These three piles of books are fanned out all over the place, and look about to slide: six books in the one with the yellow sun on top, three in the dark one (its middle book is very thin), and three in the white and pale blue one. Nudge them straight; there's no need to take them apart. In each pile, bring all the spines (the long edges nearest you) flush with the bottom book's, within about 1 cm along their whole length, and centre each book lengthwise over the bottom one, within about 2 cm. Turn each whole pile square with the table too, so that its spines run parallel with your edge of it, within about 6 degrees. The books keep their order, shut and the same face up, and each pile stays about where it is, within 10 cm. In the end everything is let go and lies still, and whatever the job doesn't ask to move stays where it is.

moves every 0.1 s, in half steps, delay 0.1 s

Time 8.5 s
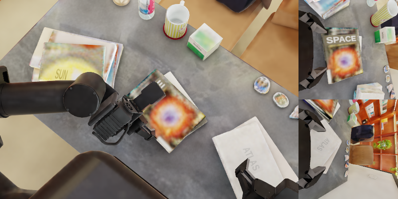C575 R582695254539558571587501451107e512652147 L494714292531592522558500419107e400644285

L448506474498504501500
L468534484
L478558491500502497500
L476556485
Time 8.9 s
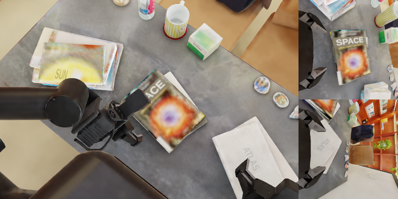C575 R582695254539558571587501451107e512652147 L487720289533592522556499417107e393641283

L482560486
L495568494
L497554492
L514520502
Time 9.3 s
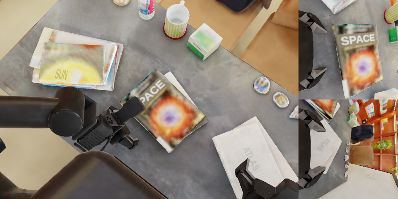C575 R582695254539558571587501451107e512652147 L485730288532592521556500417107e393642281

L528502514
L536498521e529522496
L534498522e529522496
L533498525
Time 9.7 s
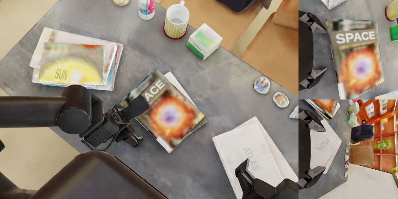C575 R582695254539558571587501451107e512652147 L489732290532593521556499417107e397645280

L532498526
L533496531
L535496531
L536496528
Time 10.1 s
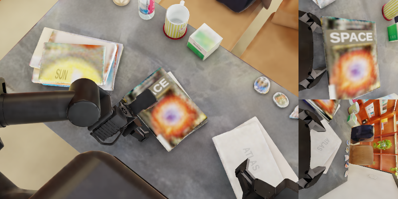C575 R582695254539558571587501451107e512652147 L494732296531593521556500417107e403648281

L538494524
L535494487502496499500
L533494451500492497500
L524498442498494497500
